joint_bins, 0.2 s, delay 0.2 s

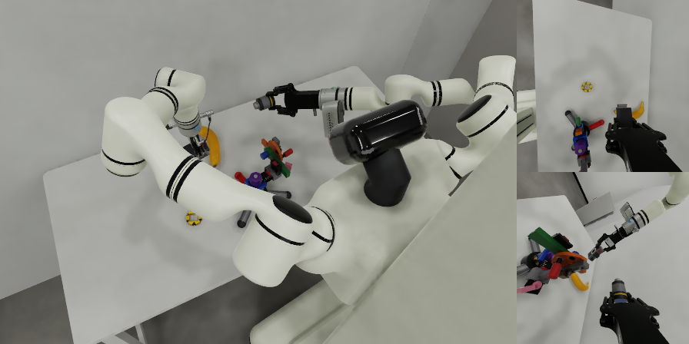R joints 32 72 -137 -113 -5 16 -6, 437 -42 300, 68 66 -31, 41 1 91, 35. L joints -74 -61 154 77 81 57 49, 450 194 229, 26 -9 -96, 96 -2 27, 35. Camera -176 348 1035, 48 -27 -83, -49 -87 0

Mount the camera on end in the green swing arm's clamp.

127 128 128 129 128 127 128 2 128 127 128 128 128 128 128 0
